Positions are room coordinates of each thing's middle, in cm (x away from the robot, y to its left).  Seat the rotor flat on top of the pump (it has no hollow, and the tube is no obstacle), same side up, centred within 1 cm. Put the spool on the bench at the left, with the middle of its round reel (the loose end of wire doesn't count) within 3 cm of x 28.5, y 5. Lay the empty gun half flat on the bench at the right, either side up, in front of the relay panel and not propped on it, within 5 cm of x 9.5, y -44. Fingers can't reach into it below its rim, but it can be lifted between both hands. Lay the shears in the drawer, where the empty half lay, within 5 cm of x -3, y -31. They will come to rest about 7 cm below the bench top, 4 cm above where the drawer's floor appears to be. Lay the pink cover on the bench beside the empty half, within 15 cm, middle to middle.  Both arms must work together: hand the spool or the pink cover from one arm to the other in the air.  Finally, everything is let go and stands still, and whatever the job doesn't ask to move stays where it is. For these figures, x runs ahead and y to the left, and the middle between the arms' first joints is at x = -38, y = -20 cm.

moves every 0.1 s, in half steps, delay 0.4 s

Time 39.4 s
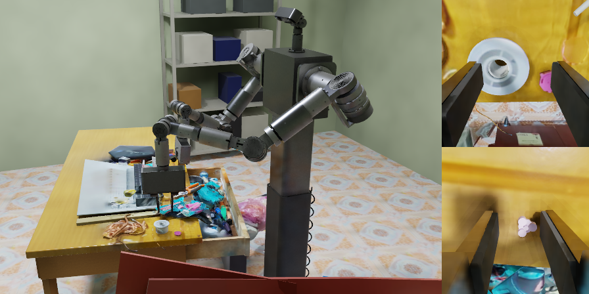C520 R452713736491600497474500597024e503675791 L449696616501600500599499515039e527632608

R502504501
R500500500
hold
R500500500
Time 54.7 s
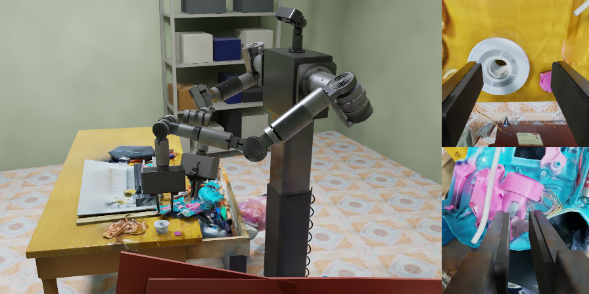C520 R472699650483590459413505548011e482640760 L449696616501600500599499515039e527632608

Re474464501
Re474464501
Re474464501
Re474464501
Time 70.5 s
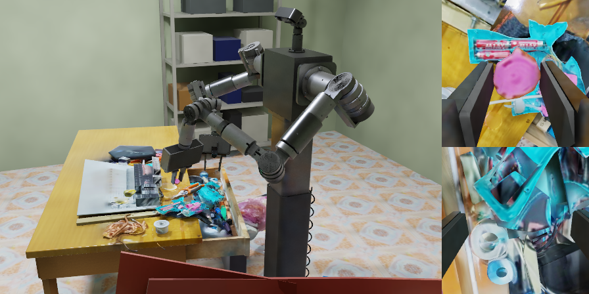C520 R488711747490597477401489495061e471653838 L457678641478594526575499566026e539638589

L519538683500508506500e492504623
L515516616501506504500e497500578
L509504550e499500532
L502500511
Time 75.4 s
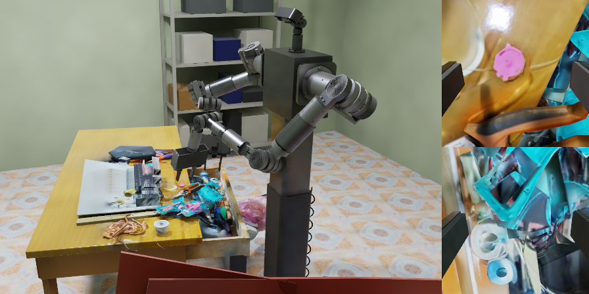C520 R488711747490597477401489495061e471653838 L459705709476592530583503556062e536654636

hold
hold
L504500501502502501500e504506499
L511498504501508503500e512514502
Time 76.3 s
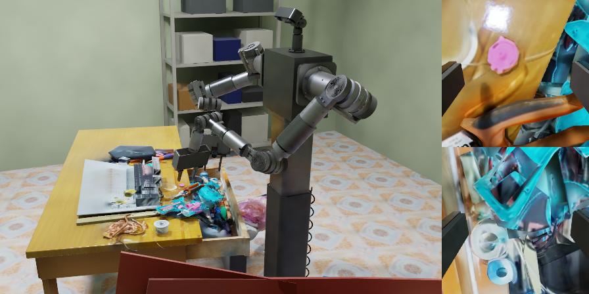C520 R488711747490597477401489495061e471653838 L461705709477592531586504552062e538657637

L545498487507526511500e563548525
L544502478507524511500e564546528
L544504471505520510500e566542528
L547508464503518510500e566538528
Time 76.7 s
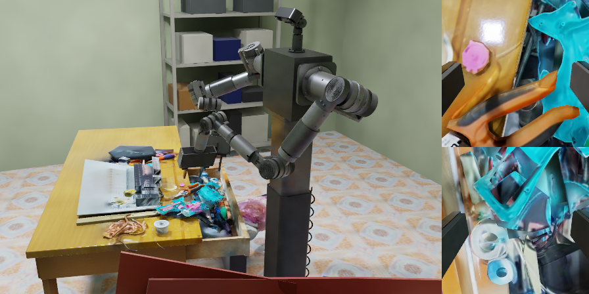C520 R488711747490597477401489495061e471653838 L468703710478589539594509534062e547665640

L545512463503516510500e565532526
L541514462502512507500e559526524
L536512466502510507500e548520520
L529510474501506504500e538514514
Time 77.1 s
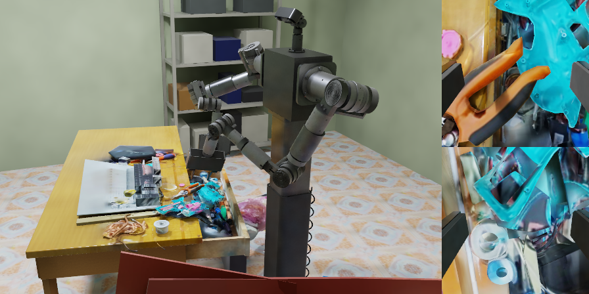C520 R488711747490597477401489495061e471653838 L477703704478586546597517515062e560674645

L518508485e523508508
L508504496e509504503
hold
hold
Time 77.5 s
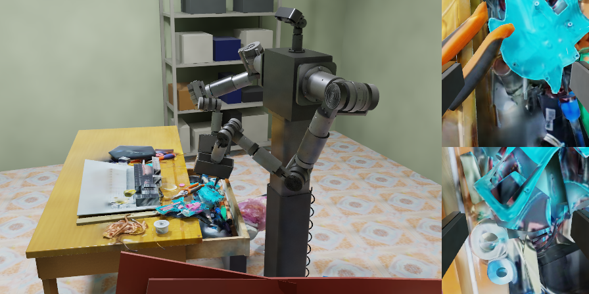C520 R488711747490597477401489495061e471653838 L485705696477584548597523506062e571679649

hold
hold
L500508500
L500518500
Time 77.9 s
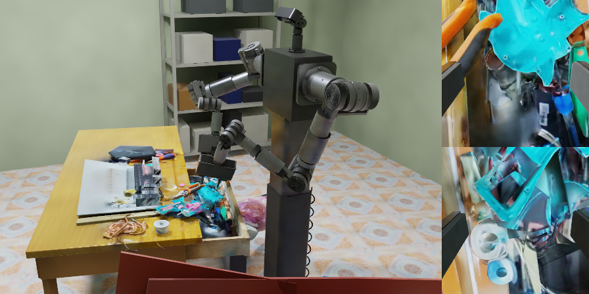C520 R488711747490597477401489495061e472653838 L487706695477584549597523506062e574680649

Re527530501 L500524500e501508451
Re536540500 L500524500e498510435
R506510496 L501526492
R506520496 L502526494
R504524499e537536503 L502524501e500504453
R504524499e547544504 L502524501e495502438
R510526497 L501526492
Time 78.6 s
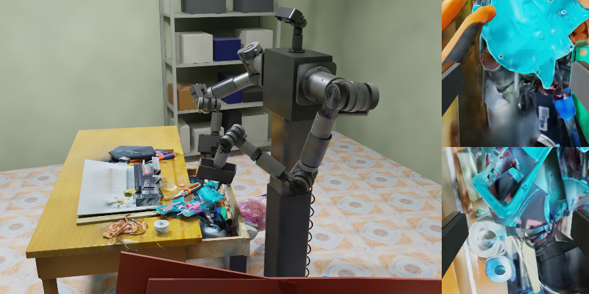C520 R488712747490597477401488495061e476658839 L487710695476584549597524506062e574682643

R507526498 L500524494
R504526499e535528504 L501524498e498500465
R504524499e542532502 L500524500e496498458
R509526499 L501526492
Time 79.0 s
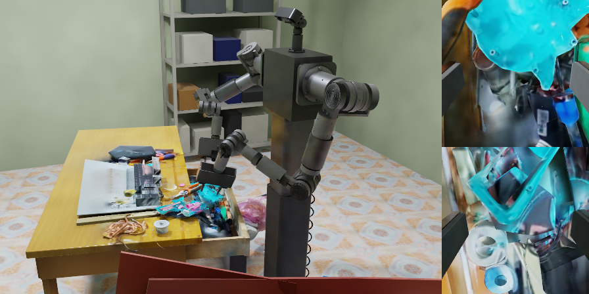C520 R488716747490597477401488495061e482663840 L487715695476584549597524506062e574682635

R506526500 L501524496
R504524501 L500522500
R502522501e531520503 L500522500e497498473
R501514503e533522502 L501516498e495496468
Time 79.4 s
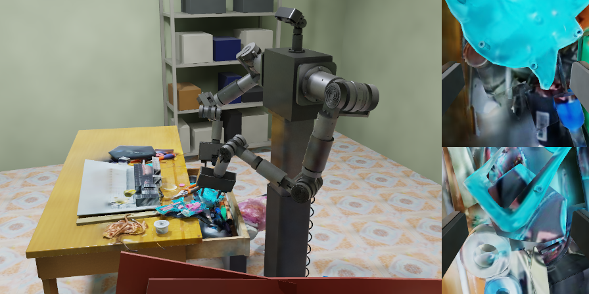C520 R488721747490597477401488495061e488668840 L487720695476584549597524506062e574682630

R508514501 L501514492
R504516499 L499514497
R502516501 L500514500
R499508496 L502508505
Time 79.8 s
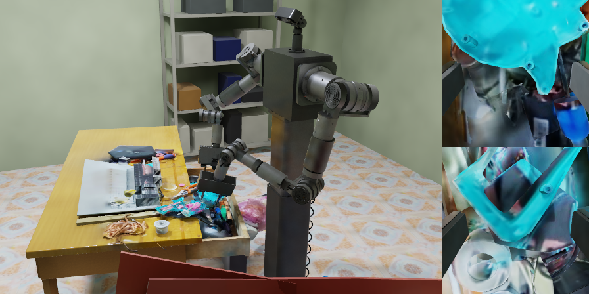C520 R488726747490597477401488495061e492670841 L487724695477584549597523506062e575682627

R499502491e515512488 L501502509
R499500491e517512489 L501500509e495498492
R503500491 L501498509e495498492
R502500490 L500498506
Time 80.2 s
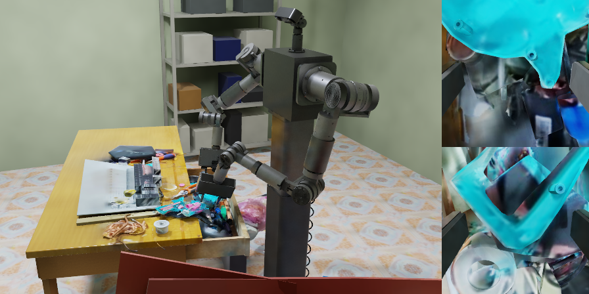C520 R489729746490597477401489496061e495672841 L486727695476584549597524506062e575682625

R500498494 L501500504
R499496496 L501498504
R500496494 L500496506
R500494494 L500492506
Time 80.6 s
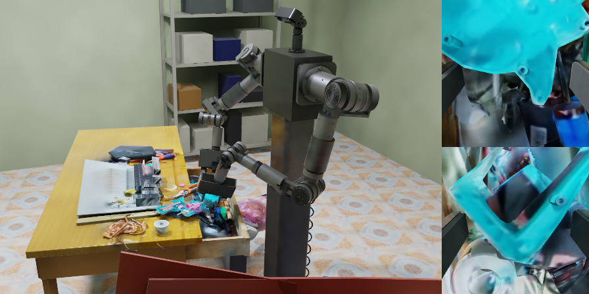C520 R489729745490597477401489495061e496674839 L487727697477584549597523506062e574682625

R498490493 L500490506
R498484493 L501484504
R499478496e501502492 L499478504
R499486497 L499486504
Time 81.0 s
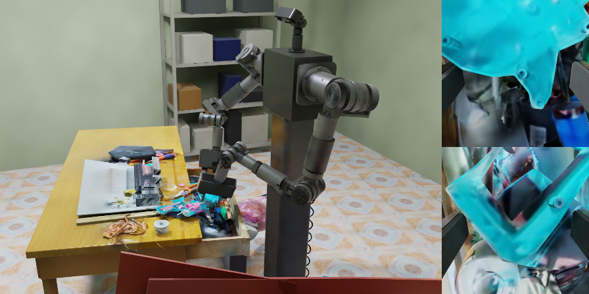C520 R489729744491597478401489495061e496674838 L487727697477585548597523506062e574682625

R501496496 L499494502
hold
hold
hold
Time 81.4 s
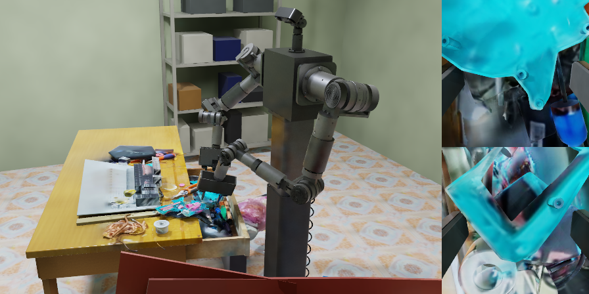C520 R489726744491597478401489495061e496674836 L487725697477585547597523507062e573682626

R502500507 L503500514
R507500517 L506500525
R507500522 L507500532
R503500522 L509500533
R499500525500496500500 L510498531502496501500
R497500525500494500500 L508498531
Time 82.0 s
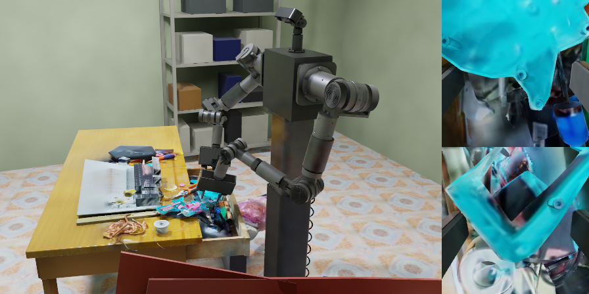C520 R489726745490597478401489495061e496674837 L487724698476585547597523507062e573682626

R489500524500490500500 L510498531502490501500
R484500522498484499500 L511496529502484501500
R486498514500488500500 L511498523503490499500
R484496514499490502500 L510494520501490498500
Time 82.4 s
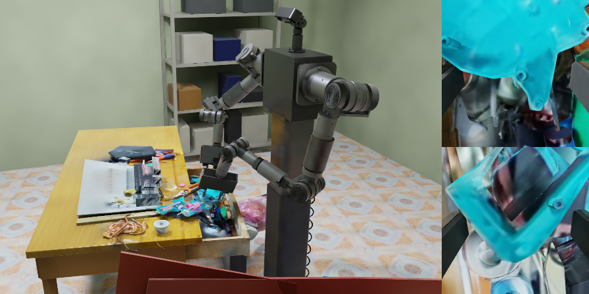C520 R490726751491597479401490493061e497673843 L489725703475585546597524508062e574682630

R481492510499484502500 L509490522500484500500
R483482513500484500500 L510478525502486501500
R485470507500488500500 L512470519503490499500
R488462504499492502500 L507460515502494501500
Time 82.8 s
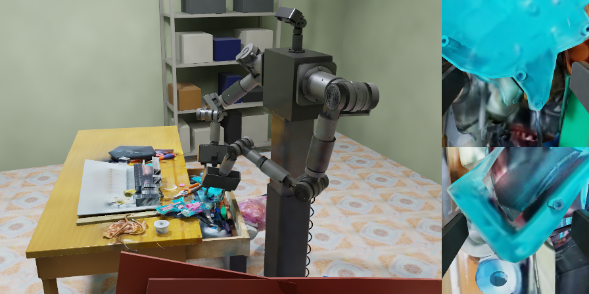C520 R488726755494597477402490485061e496670848 L490725707471585544596524517062e578684636

R494454500 L503452514
R496450501 L500448513
R496448501 L497446509
R490452498e488496487 L490450509
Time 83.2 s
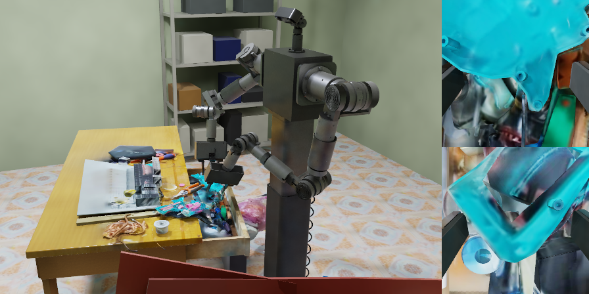C520 R485722757496597477404491475061e493667851 L492720710467585540594524526062e580685641

R485456499e488496485 L486452510
R484468498 L480466510
R477482498497502501500 L473480509e462486486
R485492499 L483488507e470490478
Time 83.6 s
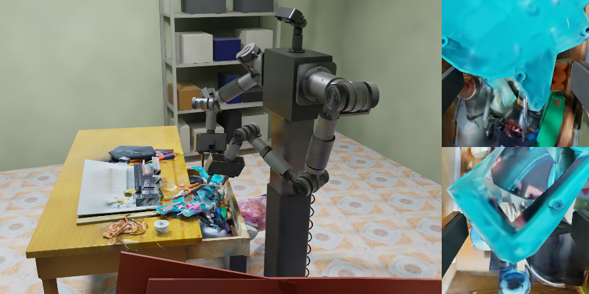C520 R485712758496597477404490473061e489665849 L493711712467585540593523528062e577683644

R487496502 L482494502499504502500
R480498501500502500500 L476496506
R476498502 L473496509
R476498502 L473496509502504501500
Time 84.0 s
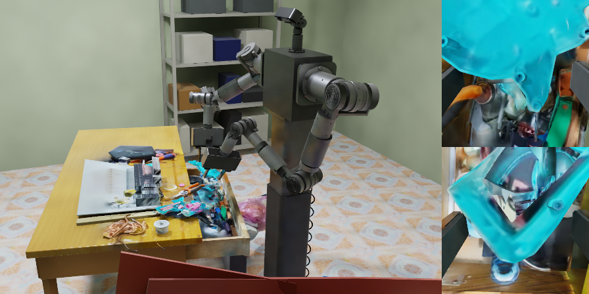C520 R481706759496597477404490474061e487664849 L489705713467585540593523528062e571681645

R477498504498502499500 L473496509e469486485
R477498504 L474496508e468484482
R478498503500504500500 L473496505499504502500
R478498503e503502499 L472496507
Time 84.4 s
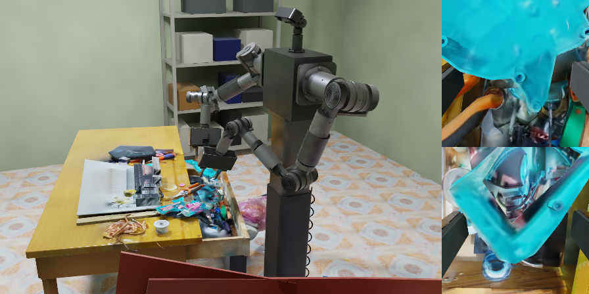C520 R477706760496597477404490476061e486663849 L484705713468585541594523526062e567678643

R478498503 L472496507
R478500503 L475496510
R477500504499502502500 L475496510499504502500e469480487
R478498503 L473496509e466478481
